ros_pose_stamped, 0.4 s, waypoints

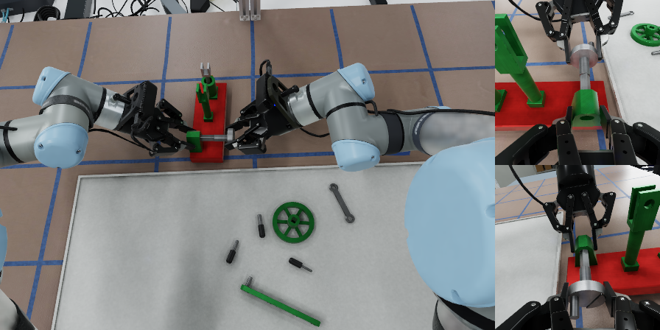R 570 51 69, -3 83 -56, 99 -5 -14, 46. L 575 147 59, -3 -74 -67, -100 5 0, 38. Camera 176 -4 792, 41 2 -91, -2 -100 -4
right_pose: {position: {x: 0.5701, y: 0.0514, z: 0.0685}, orientation: {x: -0.663, y: -0.583, z: -0.295, w: 0.365}}
right_gripper: {position: 0.0465}
left_pose: {position: {x: 0.5748, y: 0.1471, z: 0.0593}, orientation: {x: 0.630, y: -0.662, z: 0.281, w: 0.293}}
left_gripper: {position: 0.0377}

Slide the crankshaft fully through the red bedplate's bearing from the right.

right_pose: {position: {x: 0.5708, y: 0.0574, z: 0.0685}, orientation: {x: -0.663, y: -0.583, z: -0.295, w: 0.365}}
right_gripper: {position: 0.0063}
left_pose: {position: {x: 0.5746, y: 0.1472, z: 0.0590}, orientation: {x: 0.630, y: -0.662, z: 0.281, w: 0.293}}
left_gripper: {position: 0.0000}
